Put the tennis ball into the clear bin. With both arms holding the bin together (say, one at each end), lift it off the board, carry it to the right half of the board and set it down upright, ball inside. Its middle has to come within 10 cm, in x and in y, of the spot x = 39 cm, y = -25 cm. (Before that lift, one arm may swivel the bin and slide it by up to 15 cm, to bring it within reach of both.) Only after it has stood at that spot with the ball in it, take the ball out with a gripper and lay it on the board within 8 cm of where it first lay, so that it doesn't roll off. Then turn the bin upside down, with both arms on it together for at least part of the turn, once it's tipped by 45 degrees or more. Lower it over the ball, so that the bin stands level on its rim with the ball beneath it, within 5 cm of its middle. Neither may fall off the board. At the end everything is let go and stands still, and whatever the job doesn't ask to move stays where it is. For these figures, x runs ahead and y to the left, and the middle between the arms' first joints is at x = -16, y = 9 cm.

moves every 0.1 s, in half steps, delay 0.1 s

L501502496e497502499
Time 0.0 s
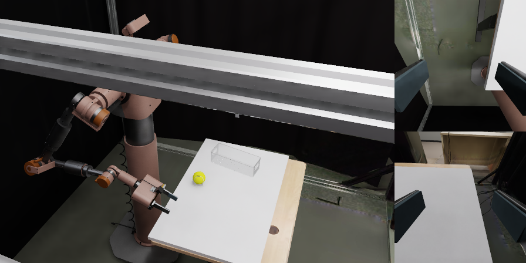C534 R473792541587536467466496406078e327768582 L561793729500600498466498406078e507774757

R499504503 L499514485504498494500e492506496
R498504501 L499524467509500488500e485512493
L495532444511502483500e478516487
L489534423511504477500e472518482
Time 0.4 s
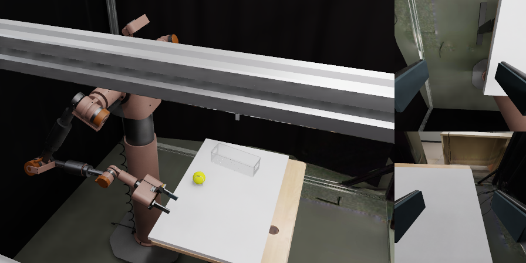C534 R473792541587536467466496406078e327768582 L561796721508600502466505406078e504775755

L481536405509506473500e465522479
L470532387504510469500e460522476
L458526371499514467500e455524476
L443516359492516465500e452522473
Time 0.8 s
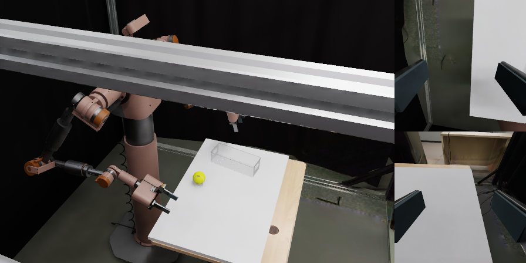C534 R473792541587536467466496406078e327768582 L556802698530595503464515408078e497779751

L430504353486518467500e450522473
L416492354480522469500e451520475
L406482362475522473500e454516478
L406476381475518479500e458514479
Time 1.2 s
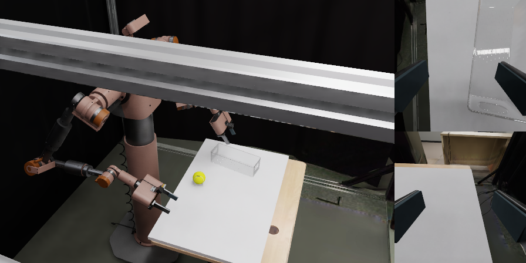C534 R473792541587536467466496406078e327768582 L540800668551585484455511411078e488783745

L414474403479516484500e463510481
L429478428483514489500e472508487
L455488459489508493500e481506494
L482496485e491502499
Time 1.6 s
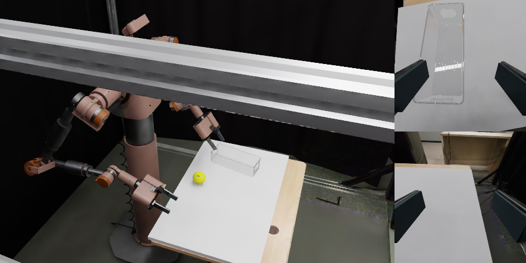C534 R473792541587536467466496406078e327768582 L526795651555577469447504415078e482784742

L496502499
hold
L501502504
L501502504
L501504502
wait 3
R502502512501498504500
R506504523500496506500
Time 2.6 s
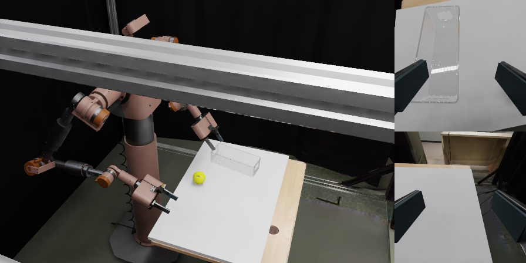C534 R473793541587538468467496406078e328769583 L526794651556577468447503415078e482785742

R514506544502494512500
R519510563504492516500
R516504550502492512500
R514506550502492512500
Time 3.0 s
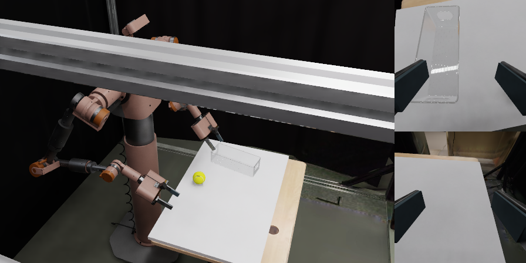C534 R476795552585546473472496404078e333772587 L526794651556577468447503415078e482785742

R518508562504492516500e543528542
R522508573504490518500e555532552
R514502546503494509500
R514504544503494509500
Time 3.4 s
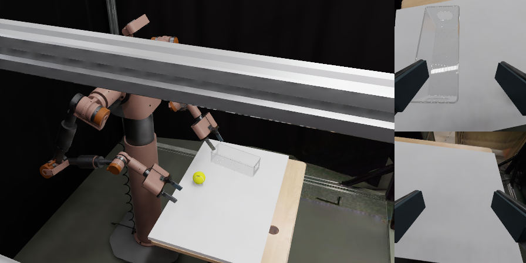C534 R479796564581555479479495402078e341777593 L526794651556577468447503415078e482785742

R517510558504492516500
R522508573504490518500
R516502545502494512500
R516502543502494510500
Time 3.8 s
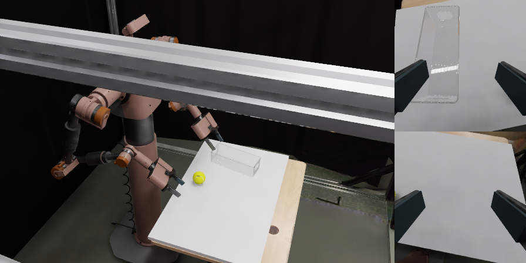C534 R482799575575564485485495401078e350781599 L526794651556577468447503415078e482785742

R517508558504492516500
R520510574504490518500
R514504546503494509500e542516493
R514504546503494509500e544518482
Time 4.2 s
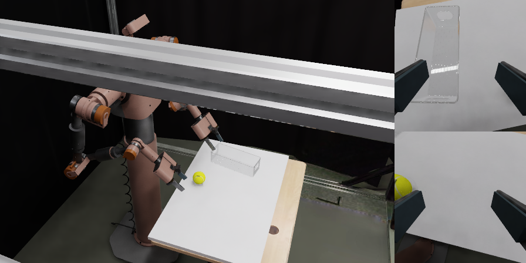C534 R484800586569572490490496401078e361784604 L526794651556577468447503415078e482785742

R517510558500490517500
R521508571502488518500
R516502545503494509500e551516484
R514504544503494509500e552516468
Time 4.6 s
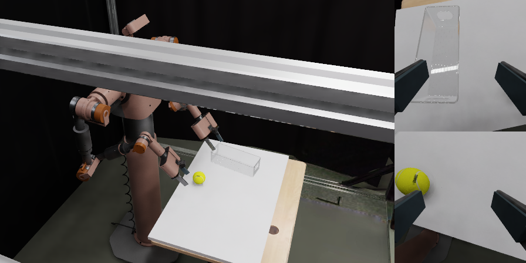C534 R487802597561579495496497400078e373787604 L526794651556577468447503415078e482785742

R515510558500488517500
R519508563502490518500
R514502546503494509500e556508480
R513502536503494508500e550510461
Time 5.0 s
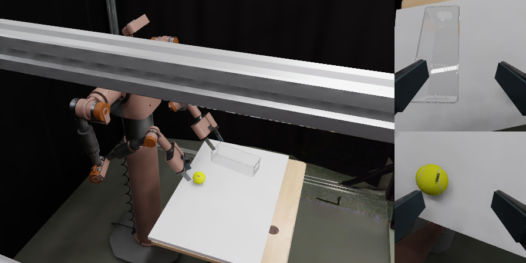C534 R490804607553585499501498400078e384788603 L526794651556577468447503415078e482785742

R510506533499492509500
R510504535501494508500
R508504529501496508500e542504476
R507502521500498506500e541506460
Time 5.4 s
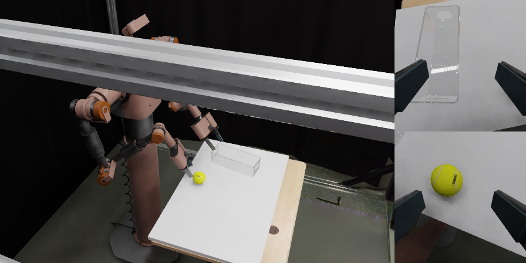C534 R492805614547588502505500400078e392789599 L526794651556577468447503415078e482785742

R507502514
R503500509501498502500
R502500510501498504500e522502473
R502502512e528502466
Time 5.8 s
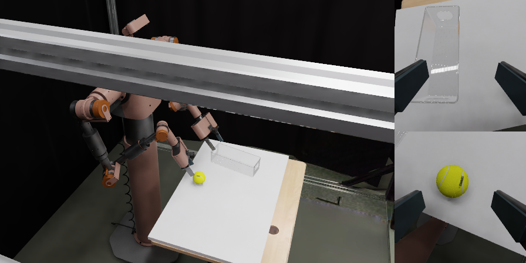C534 R492805616545589503506500400078e397790595 L526794651556577468447503415078e482785742

R504502511499496503500
R505502513499496504500
R503502508
Re510500486
